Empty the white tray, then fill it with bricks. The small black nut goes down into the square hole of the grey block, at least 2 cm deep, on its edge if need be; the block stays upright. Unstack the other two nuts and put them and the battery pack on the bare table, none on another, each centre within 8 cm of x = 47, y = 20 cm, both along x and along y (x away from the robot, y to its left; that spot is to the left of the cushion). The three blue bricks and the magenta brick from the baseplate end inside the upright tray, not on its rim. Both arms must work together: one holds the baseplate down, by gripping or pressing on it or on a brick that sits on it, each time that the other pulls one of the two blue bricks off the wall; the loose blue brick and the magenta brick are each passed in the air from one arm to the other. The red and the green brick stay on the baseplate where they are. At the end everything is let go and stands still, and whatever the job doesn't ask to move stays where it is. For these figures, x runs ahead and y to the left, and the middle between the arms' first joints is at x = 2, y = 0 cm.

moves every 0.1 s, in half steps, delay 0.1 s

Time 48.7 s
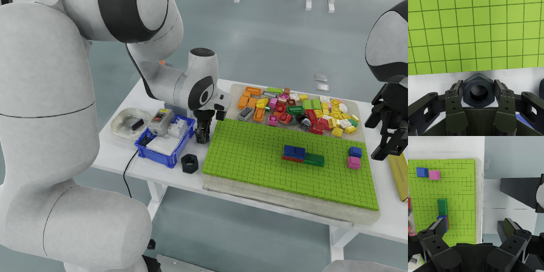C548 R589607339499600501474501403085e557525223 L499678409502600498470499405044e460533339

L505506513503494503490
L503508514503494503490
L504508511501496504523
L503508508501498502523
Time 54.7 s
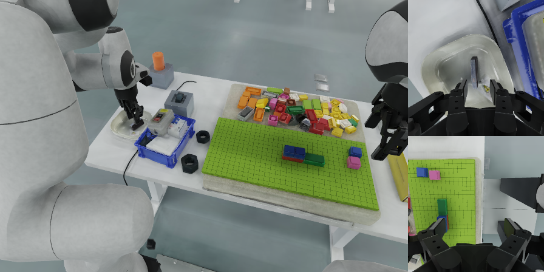C548 R589607339499600501474501403085e557525223 L433669423500600499573500432033e443530336

L508508525502494499500
L508510523500494500500
L508512518
L506512513
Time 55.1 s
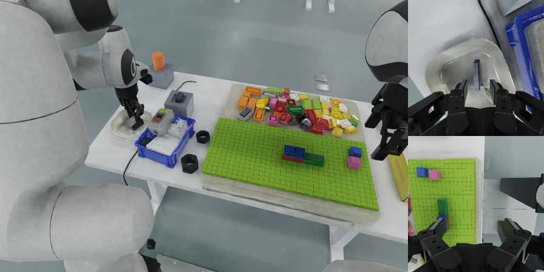C548 R589607339499600501474501403085e557525223 L434669425500600500575500433033e443530337

L503510508
L497504503
L494500500
L495496498
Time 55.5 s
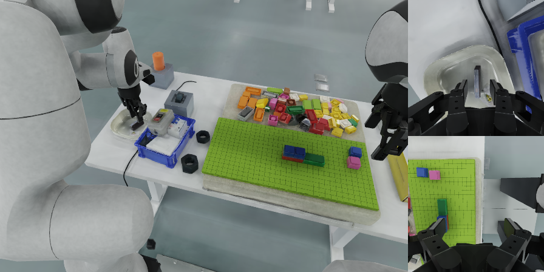C548 R588607339499600501474501403085e557525223 L435671427500600500575500434033e444532339

L497496497
L501496496
L502496495
L502496495
L501496496
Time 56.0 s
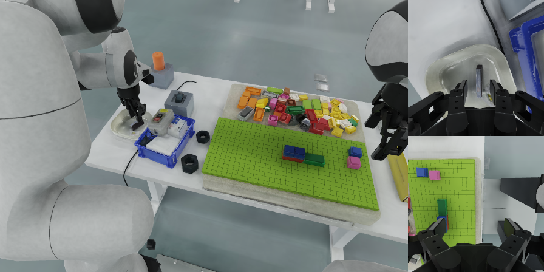C548 R588607339499600501474501403085e557525223 L434671427500600500576500435033e444532339

L501496496
L499496496
L499504496500504500500
L501512496500506500500
L501530496500506500500
L499546496500508500500
L499548498500506500500
L500542500502506499500
L499530504502506499500
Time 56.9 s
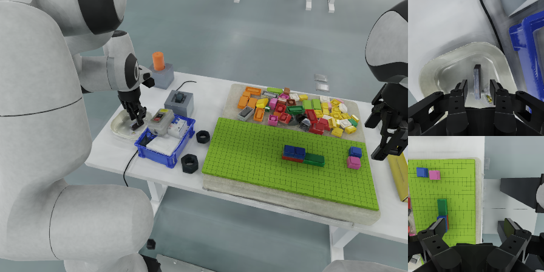C548 R588607339499600501474501403085e557525223 L434674426500600498575499434033e444533341

L500520506504506499500
L501512508504504499500
L501510508
L501510508504504499466
